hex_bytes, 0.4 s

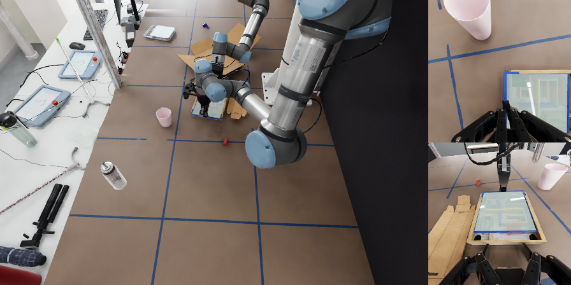R -8 1007 1050, -13 81 -58, -98 0 22, 79. L -51 976 859, -1 100 1, 22 -1 98, 7. Camera 1020, 0 82 57, 100 1 0

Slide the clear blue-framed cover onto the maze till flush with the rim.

800800800800800800172802840802800800800FEB
